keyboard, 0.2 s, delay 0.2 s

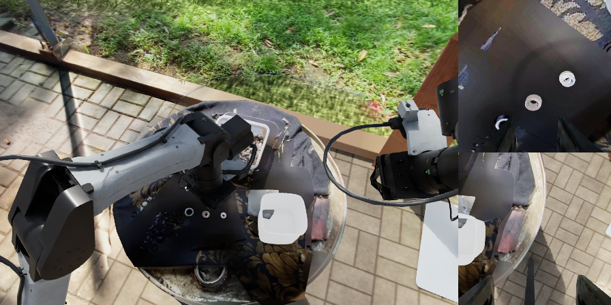R 277 438 241, -2 91 41, 100 -2 9, 59. L -43 635 290, -1 100 -2, 70 0 -72, 31. Camera 696, 0 83 56, 100 0 0

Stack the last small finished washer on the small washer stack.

L> a25 f8 w13 q4
